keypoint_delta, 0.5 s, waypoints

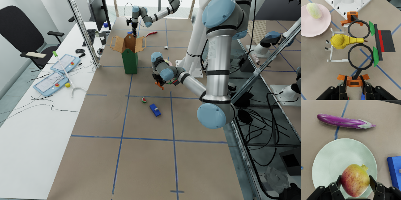R -207 925 1642, -17 99 -3, -22 0 98, 76. L 87 836 742, 15 98 14, 68 1 -73, 39. Camera 996, 1 83 57, 100 -1 0

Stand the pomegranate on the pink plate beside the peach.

R500433500490501540508501460 L500500500474499528526500472
